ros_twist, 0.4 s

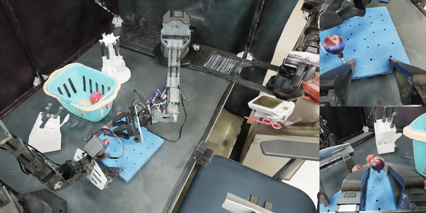R -28 117 85, 77 64 -5, 63 -76 -13, 25. L -88 189 24, -24 -79 -56, -95 31 -2, 63. Camera -426 516 782, 31 -60 -73, -89 -46 1

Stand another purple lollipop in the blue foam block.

right_twist: {linear: {x: -0.001, y: 0.001, z: -0.016}, angular: {x: 0.00, y: 0.00, z: 0.00}}
right_gripper: {position: 0.000}
left_twist: {linear: {x: 0.000, y: 0.001, z: 0.001}, angular: {x: 0.00, y: 0.00, z: 0.00}}
left_gripper: {position: 0.063}
